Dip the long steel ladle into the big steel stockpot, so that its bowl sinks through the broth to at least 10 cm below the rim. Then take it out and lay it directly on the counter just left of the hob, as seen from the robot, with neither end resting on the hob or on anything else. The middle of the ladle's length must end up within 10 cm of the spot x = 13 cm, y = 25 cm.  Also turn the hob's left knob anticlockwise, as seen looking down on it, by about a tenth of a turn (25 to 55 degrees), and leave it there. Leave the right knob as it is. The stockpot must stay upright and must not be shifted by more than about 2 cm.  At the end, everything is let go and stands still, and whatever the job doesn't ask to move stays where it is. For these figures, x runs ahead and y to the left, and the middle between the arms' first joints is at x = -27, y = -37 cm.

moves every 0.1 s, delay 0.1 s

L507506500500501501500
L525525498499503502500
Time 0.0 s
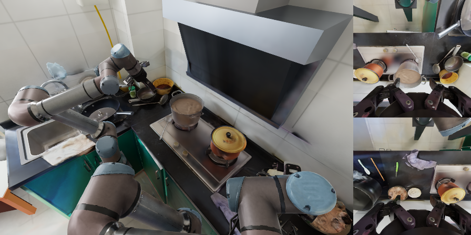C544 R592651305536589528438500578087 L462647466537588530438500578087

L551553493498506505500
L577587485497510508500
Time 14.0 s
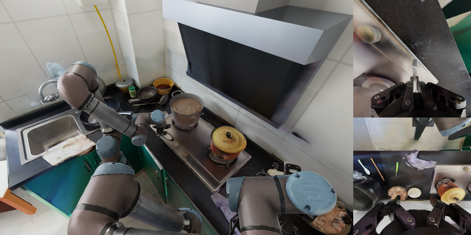C544 R592651305536589528438500578087 L473735467500587550400499502010

L514422521511492501490
L510409523513492500490
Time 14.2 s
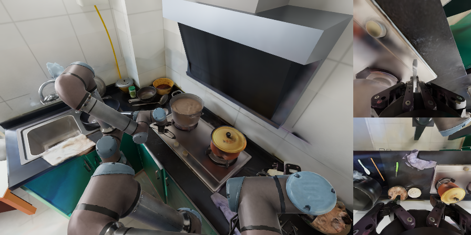C544 R592651305536589528438500578087 L475727469498585553400499499010

L505400524514492500490
L500398523514492500490
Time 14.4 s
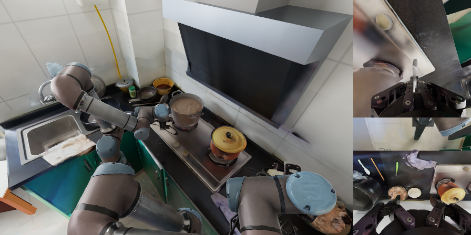C544 R592651305536589528438500578087 L476713473496581559400498495010

L495402521513493500490
L492414517511494499490
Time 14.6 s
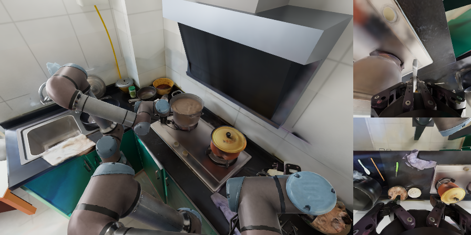C544 R592651305536589528438500578087 L476704475494578562400498492010

L492434512508496499490
L494455508505497499490
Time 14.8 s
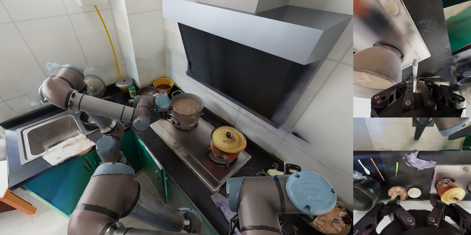C544 R592651305536589528438500578087 L475695477493575565401499490010

L496473504503499500490
L498485502
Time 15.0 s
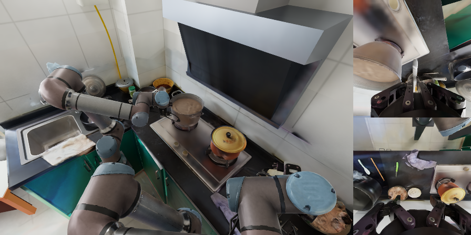C544 R592651305536589528438500578087 L475690478492574567401499489010

L499492501
L500496500
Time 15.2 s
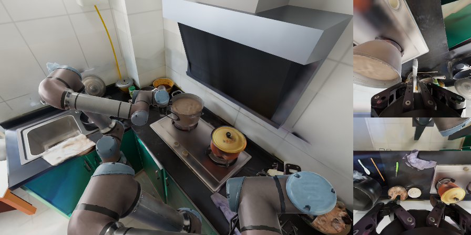C544 R592651305536589528438500578087 L474689478492574567401499489010

L500497500
L501498500
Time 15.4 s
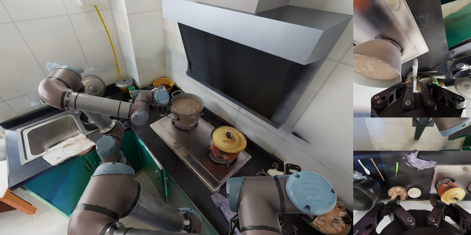C544 R592651305536589528438500578087 L474688478492574567401499489010

hold
hold
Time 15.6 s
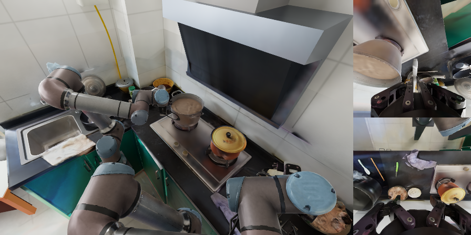C544 R592651305536589528438500578087 L474688478492574567401499489010

hold
hold
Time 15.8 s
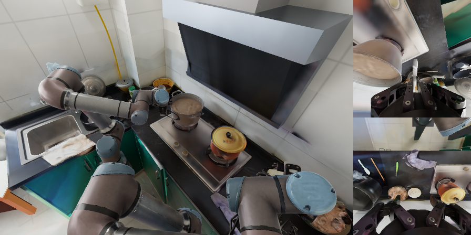C544 R592651305536589528438500578087 L475688478492574567401499489010

hold
L505500500497502500490
L510500500495505500490
L515499500492508501490
L519499501490510501490
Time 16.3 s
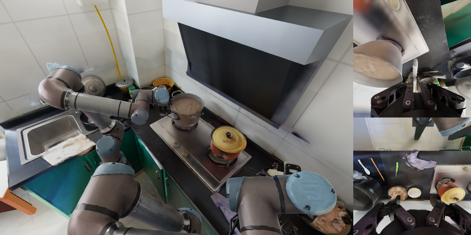C544 R592651305536589528438500578087 L476688478494575566400499491010

L521498501489511501490
L523498501488512502490
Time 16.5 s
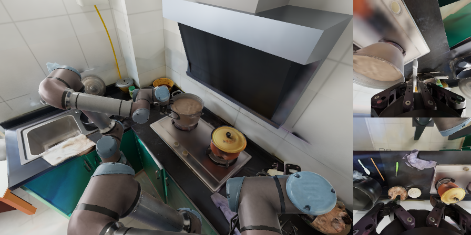C544 R592651305536589528438500578087 L478687478496578563400498496010

L524498501487512502490
L524498501487512502490
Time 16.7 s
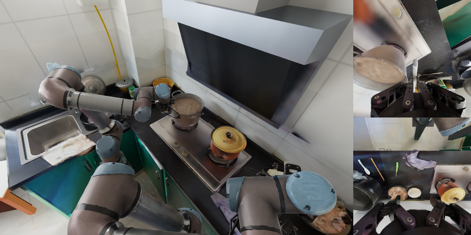C544 R592651305536589528438500578087 L481687478498581559400497501010

L524498501487512502490
L524498501487512501490
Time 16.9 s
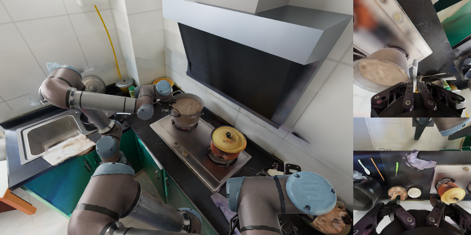C544 R592651305536589528438500578087 L484687478500584554400497506010

L524498501487513501490
L524498501488513501490
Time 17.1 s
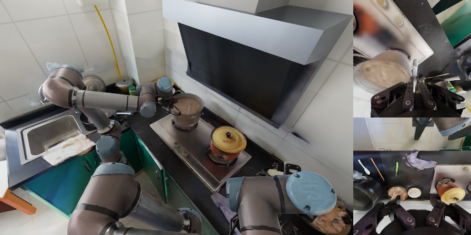C544 R592651305536589528438500578087 L488686478503588548401497513010

L524498501488513502490
L524498502488513502490
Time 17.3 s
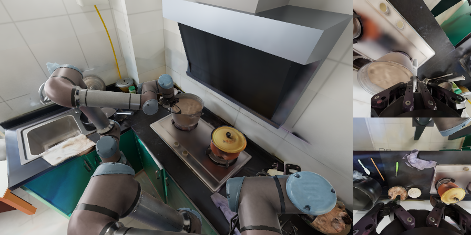C544 R592651305536589528438500578087 L490686478505590543402497518010

L524498502487512502490
L524498501487512502490
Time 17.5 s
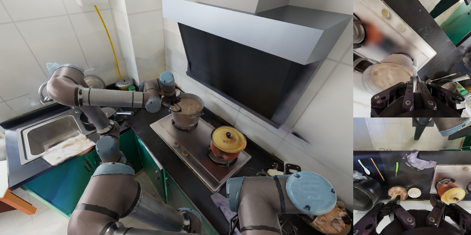C544 R592651305536589528438500578087 L493686478506592540403497523010

L524500501485512502490
L523502501484511503490
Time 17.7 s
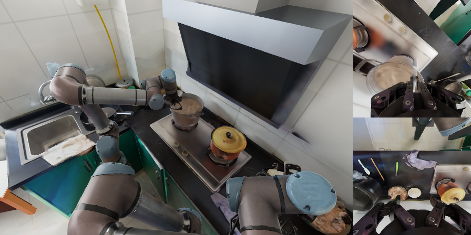C544 R592651305536589528438500578087 L496686479507594534404498528010

L522506501483510504490
L521509501482509505490
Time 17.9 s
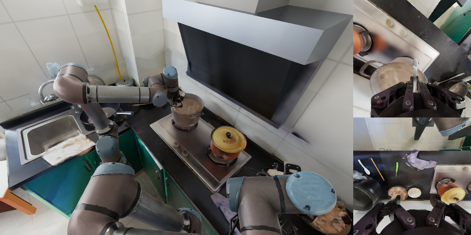C544 R592651305536589528438500578087 L499686479507596526406498533010

L519513501481507506490
L517516501481506507490
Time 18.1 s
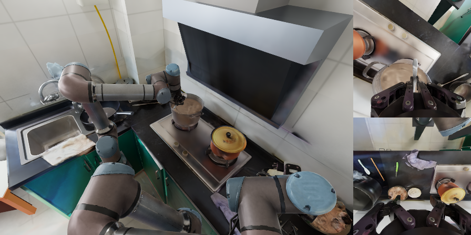C544 R592651305536589528438500578087 L501687479506598520407499536010

L514518501480505508490
L513519501480504508490
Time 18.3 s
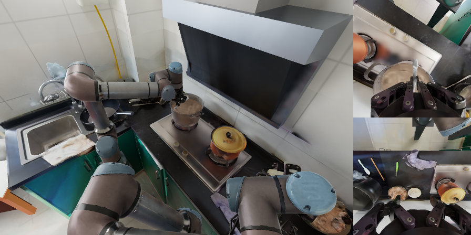C544 R592651305536589528438500578087 L503689479504599512408499538010

L512520500480503509490
L511520500480503509490
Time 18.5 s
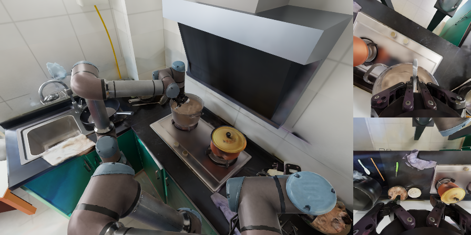C544 R592651305536589528438500578087 L505691479501600504408499540010

L511521500480502509490
L511521500480502509490
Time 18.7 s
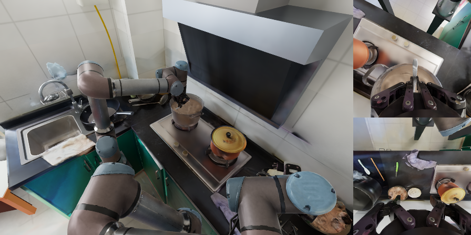C544 R592651305536589528438500578087 L506693479497600496409499541010

L511521500480502509490
L511521500480502509490
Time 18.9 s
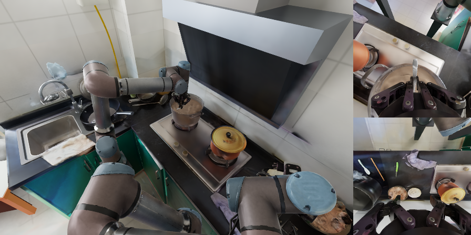C544 R592651305536589528438500578087 L507696479493599487409499542010

L510519501481502508490
L510518501483502508490
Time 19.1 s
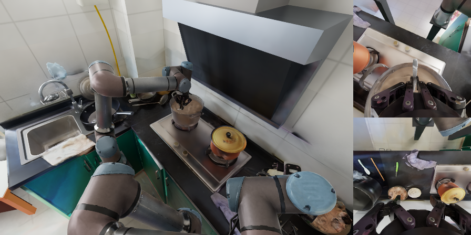C544 R592651305536589528438500578087 L509698479489597479410499543010

L507513501487501506490
L504509500492501504490
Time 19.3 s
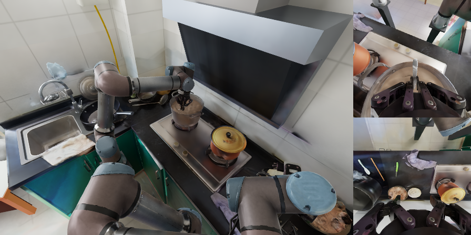C544 R592651305536589528438500578087 L510700479486595473410499544010

L502506500495500502490
L501503500
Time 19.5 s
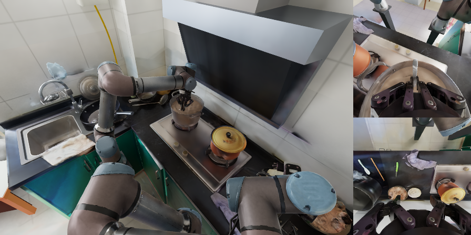C544 R592651305536589528438500578087 L510701479485594470410499544010

L497498502501502498490
L494494503505504496490
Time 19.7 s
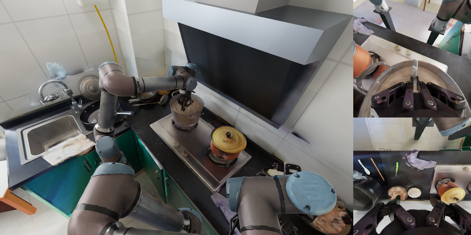C544 R592651305536589528438500578087 L511701479485594469410500544010

L491490505509506494490
L489485506512508492490
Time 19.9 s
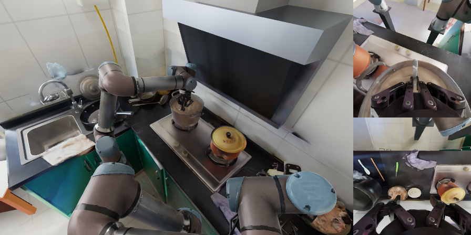C544 R592651305536589528438500578087 L510701480486595472411500546010

L488483507513509491490
L487482507514510491490
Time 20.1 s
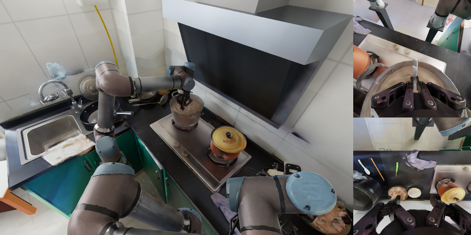C544 R592651305536589528438500578087 L509699480488597477413501549010

L487481507514510491490
L486481507515510490490
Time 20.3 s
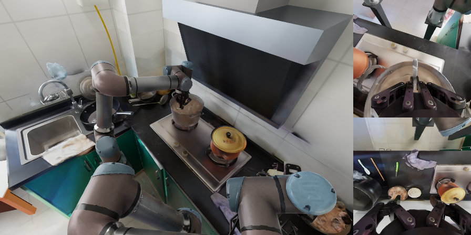C544 R592651305536589528438500578087 L507697481491598483415501552010

L486481508515510490490
L486481508515509490490
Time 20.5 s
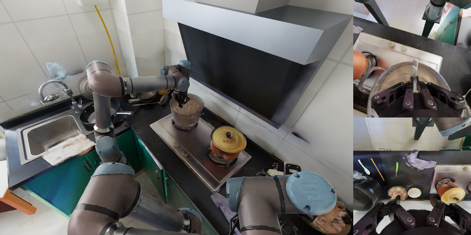C544 R592651305536589528438500578087 L505695482494599489417501556010

L487481508515508490490
L487481508515507491490
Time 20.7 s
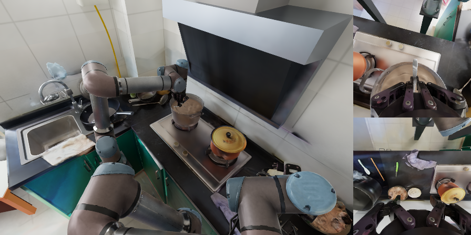C544 R592651305536589528438500578087 L504692483498600496419501559010

L488481509515505491490
L488481509515504491490
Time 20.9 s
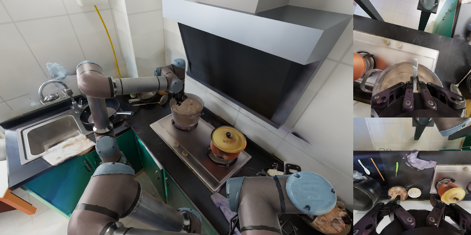C544 R592651305536589528438500578087 L502690484503600503421500562010

L488481510514502491490
L488481511514500491490
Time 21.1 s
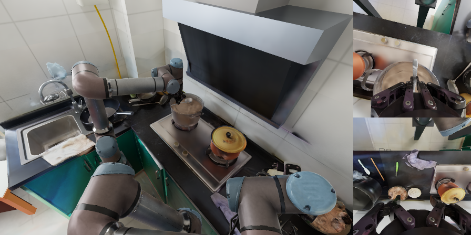C544 R592651305536589528438500578087 L501688485505600508422499563010

L489481512514498491490
L489481512514497491490
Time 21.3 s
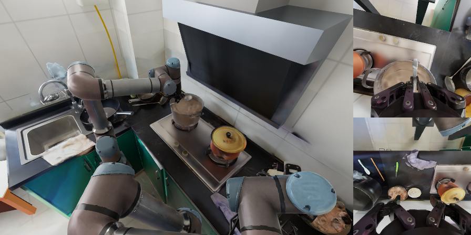C544 R592651305536589528438500578087 L500686487509599513422499563010

L489481512514495491490
L489481513514495491490
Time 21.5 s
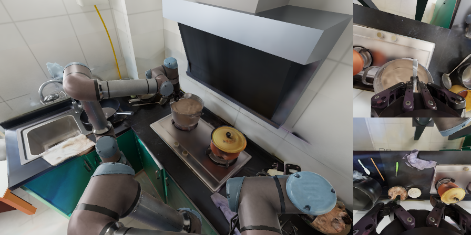C544 R592651305536589528438500578087 L498684488512597519421498561010

L489481513514494491490
L489481513515494491490
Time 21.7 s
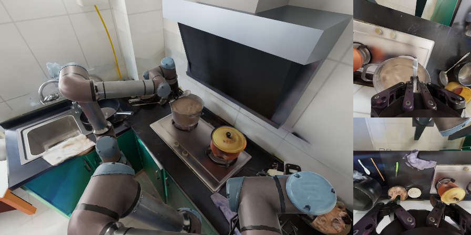C544 R592651305536589528438500578087 L497681490515596525420497559010

L490481513515494491490
L490480513514494491490
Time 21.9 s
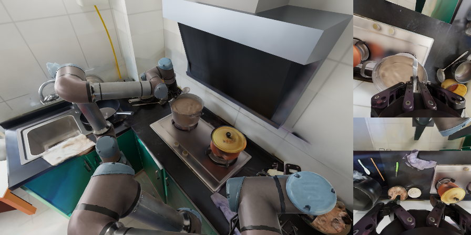C544 R592651305536589528438500578087 L496679491518593531418497557010

L490480513514494490490
L489480513514494490490
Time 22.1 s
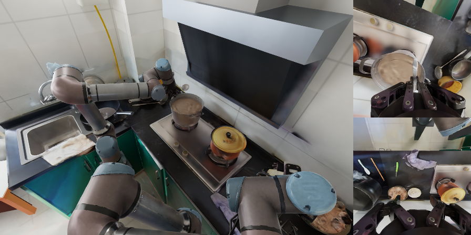C544 R592651305536589528438500578087 L495677493521590537417496555010

L489481513514494490490
L489481512514494491490
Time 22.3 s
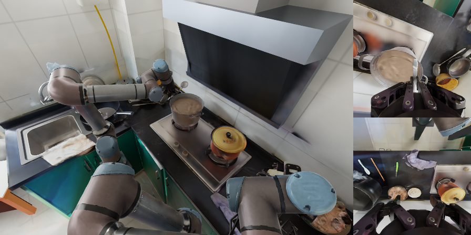C544 R592651305536589528438500578087 L494674495523587543415497553010

L489481512514494491490
L489481512514494491490
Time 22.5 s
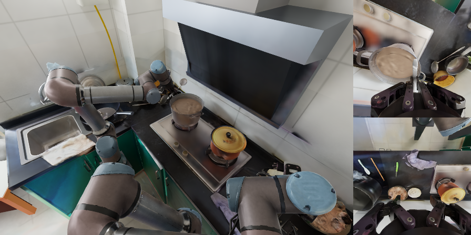C544 R592651305536589528438500578087 L492672496525584548414497551010

L489480513514494491490
L489480513514494491490
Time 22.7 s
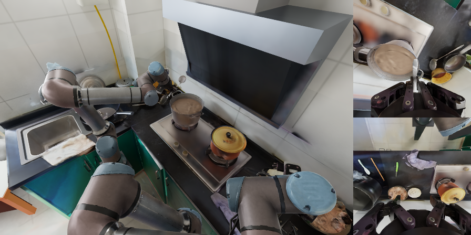C544 R592651305536589528438500578087 L491670498527580554412497548010

L489480513514494491490
L489480513514494491490
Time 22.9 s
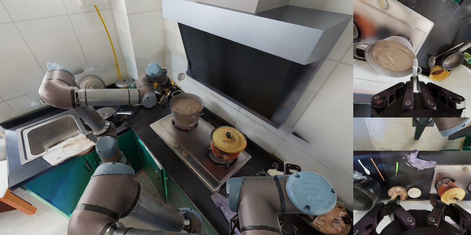C544 R592651305536589528438500578087 L490668499528576559411497546010

L489481512514494491490
L490482511513494491490
